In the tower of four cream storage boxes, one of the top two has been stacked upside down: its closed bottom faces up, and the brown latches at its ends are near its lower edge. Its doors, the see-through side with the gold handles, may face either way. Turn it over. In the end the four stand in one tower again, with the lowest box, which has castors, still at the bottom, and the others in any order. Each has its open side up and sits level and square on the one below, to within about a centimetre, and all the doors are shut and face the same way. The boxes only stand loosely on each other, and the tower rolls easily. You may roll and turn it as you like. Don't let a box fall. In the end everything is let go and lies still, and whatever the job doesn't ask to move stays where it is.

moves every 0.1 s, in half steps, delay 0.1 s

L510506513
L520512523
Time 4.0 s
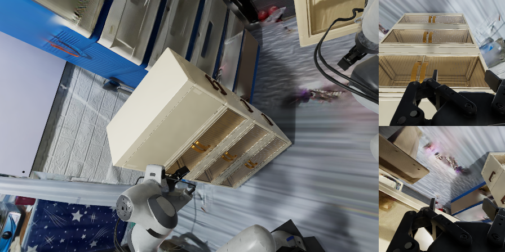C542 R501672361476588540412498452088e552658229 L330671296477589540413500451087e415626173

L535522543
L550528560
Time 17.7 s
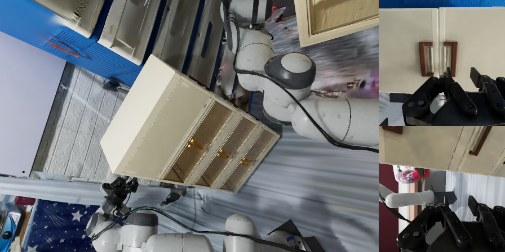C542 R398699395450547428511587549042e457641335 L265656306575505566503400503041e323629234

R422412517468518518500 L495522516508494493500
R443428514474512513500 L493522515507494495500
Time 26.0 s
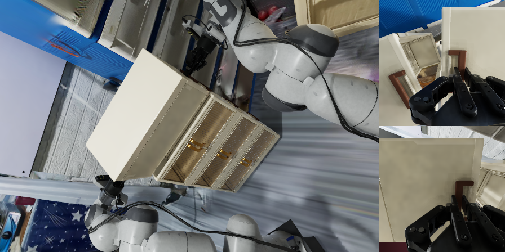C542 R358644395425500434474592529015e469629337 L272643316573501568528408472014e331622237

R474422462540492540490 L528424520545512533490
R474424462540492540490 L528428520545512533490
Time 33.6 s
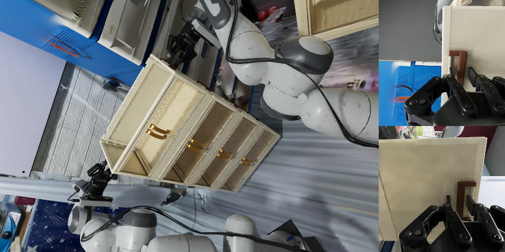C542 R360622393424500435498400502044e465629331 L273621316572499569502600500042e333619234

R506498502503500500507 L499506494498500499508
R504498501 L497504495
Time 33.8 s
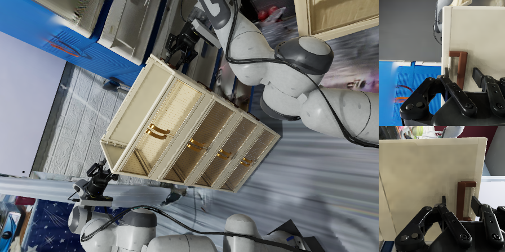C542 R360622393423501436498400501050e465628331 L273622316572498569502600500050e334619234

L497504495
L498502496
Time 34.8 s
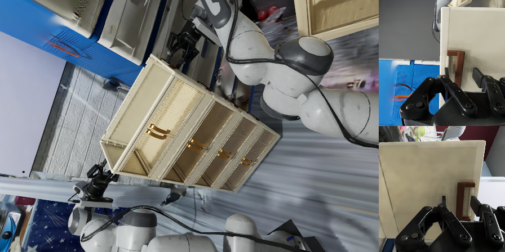C542 R363622394424502436497400500050e465628332 L271622314571499570502600499050e333619234

R518514519 L468498469
R508520512 L470500474
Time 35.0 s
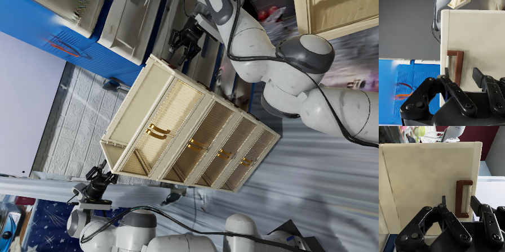C542 R364623396423502436498400500050e466629332 L270622312571500571501600499050e333619234

R504522508 L472498478
R502520507 L472498480
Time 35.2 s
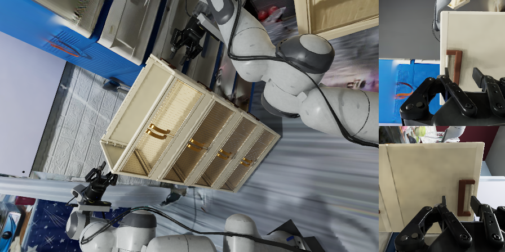C542 R365624396423502436498400500050e466629333 L269623311571500571501600499050e332620233

R505518507 L474496482
R507516508 L475496480
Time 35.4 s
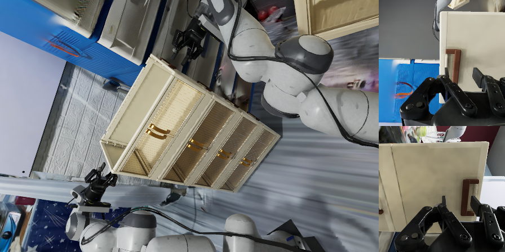C542 R365626397424502436497400500050e465629333 L268623310571500570501600499050e331621233

R507512508 L477494481
R505506507 L480494484
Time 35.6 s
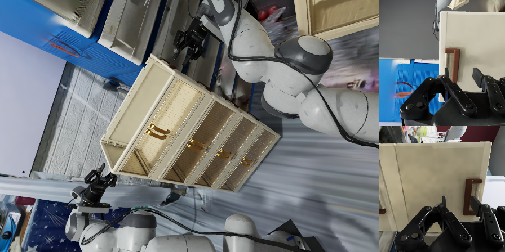C542 R365628397424502436497400500050e465630333 L267623309571501570501600498050e330622233

R503500505 L483492486
R503498502 L486492489
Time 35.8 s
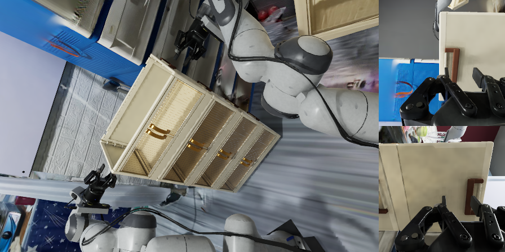C542 R366628397423502436498400500050e465630333 L266623309571501570501600498050e329623233

R503498502 L487492490
R502498504 L487494490
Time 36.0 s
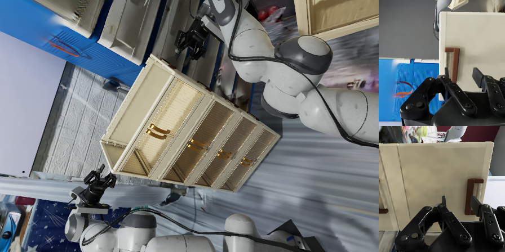C542 R366628397424502436498400500050e465630333 L266623309571501570501600498050e329623233

R500498503 L487494490
L489496491
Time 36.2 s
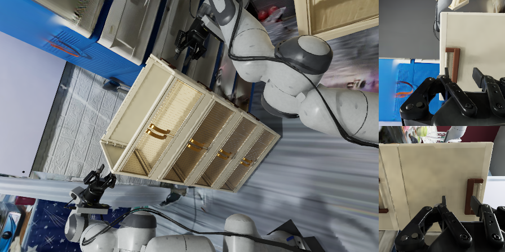C542 R366628398423502436498400500050e465630333 L266623308571500570501600498050e328623233

L492496494
R497498498 L497496498
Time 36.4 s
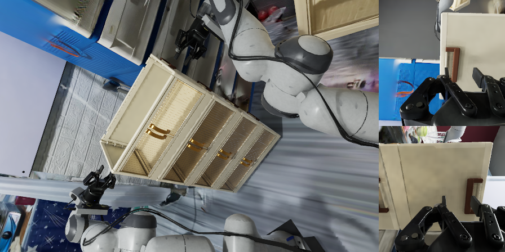C542 R366628398423502436498400500050e465630333 L265623307572499569503600499050e327625232

R498496499 L500494500
R497496500 L502494501
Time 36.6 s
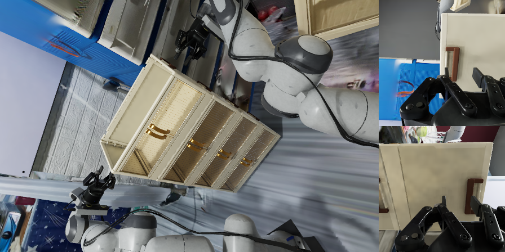C542 R366628397424501435498400500050e465630333 L264623307572498569503600500050e326626232

R499496502 L503496502
hold
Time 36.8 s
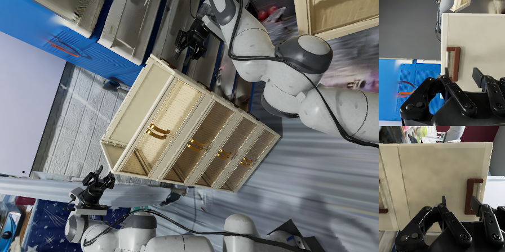C542 R366628397424501435498400500050e465630333 L264622307573499569502600500050e326626232

hold
hold
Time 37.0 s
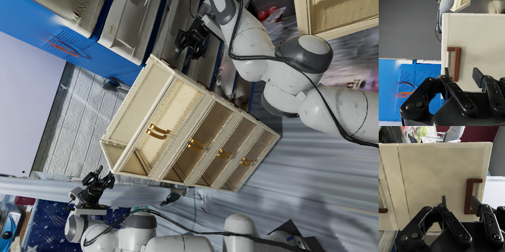C542 R366628398424501435498400500050e465630333 L264622307573499569502600500050e326626232

hold
hold
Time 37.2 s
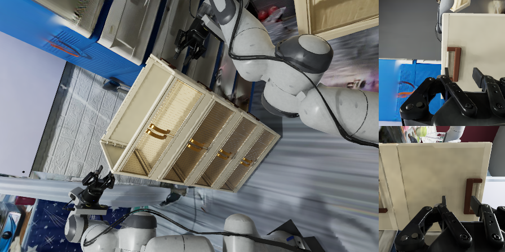C542 R366628398424501435498400500050e465630334 L264622307573499569502600500050e326626232

hold
hold
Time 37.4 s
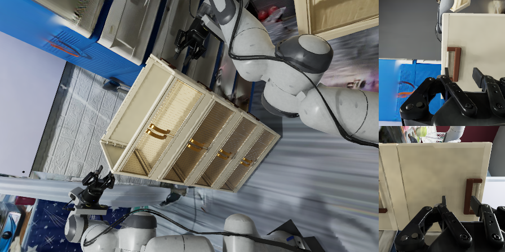C542 R366628398424501435498400500050e465630334 L264622307573499569502600500050e326626232

hold
hold
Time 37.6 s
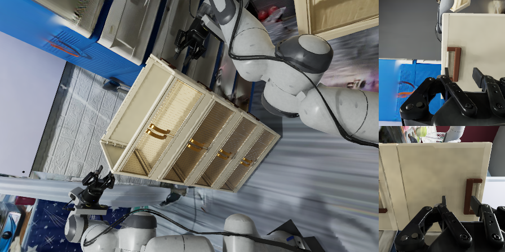C542 R366628398424501435498400500050e465630334 L264622307573499569502600500050e326626232

hold
hold
